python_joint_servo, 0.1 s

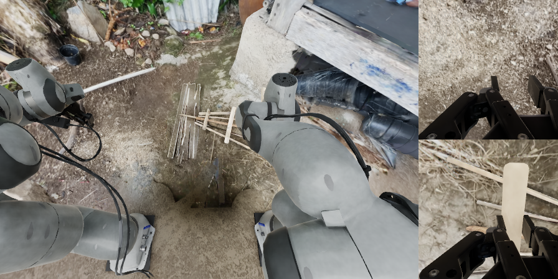R joints -41 -30 53 -155 24 133 1, 380 -269 174, 1 -10 -99, 17 98 -10, 25. L joints -13 -1 40 -137 1 136 42, 442 532 171, 1 0 -100, 26 97 1, 39. Camera -6 -5 903, 44 -2 -90, -2 -100 2
right.servo_j([-0.715, -0.528, 0.925, -2.714, 0.423, 2.316, 0.025])
right.gripper.move(0.025)
left.servo_j([-0.224, -0.022, 0.692, -2.388, 0.024, 2.373, 0.725])
left.gripper.move(0.039)

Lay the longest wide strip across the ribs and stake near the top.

right.servo_j([-0.912, -0.274, 1.172, -2.729, 0.270, 2.571, 0.262])
right.gripper.move(0.000)
left.servo_j([-0.224, -0.022, 0.691, -2.391, 0.017, 2.375, 0.730])
